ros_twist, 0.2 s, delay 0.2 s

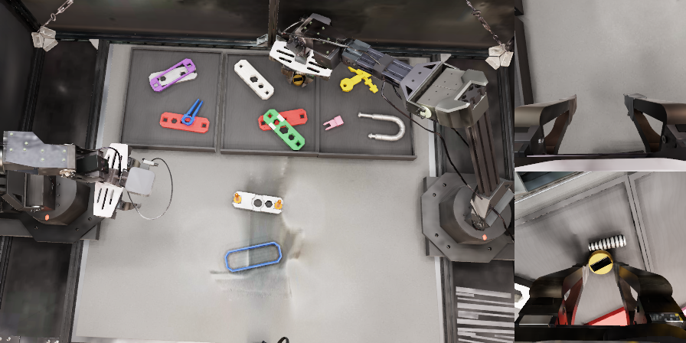R 327 -71 18, -1 0 -100, -33 -94 1, 26. L 12 274 100, -4 -34 -94, -99 13 0, 51. Camera -164 10 1061, 23 1 -97, 5 -100 0

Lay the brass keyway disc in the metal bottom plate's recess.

right_twist: {linear: {x: -0.076, y: 0.117, z: 0.046}, angular: {x: 0.00, y: 0.02, z: 0.05}}
right_gripper: {position: 0.000}
left_twist: {linear: {x: 0.000, y: 0.000, z: 0.000}, angular: {x: 0.00, y: 0.00, z: 0.00}}
left_gripper: {position: 0.052}
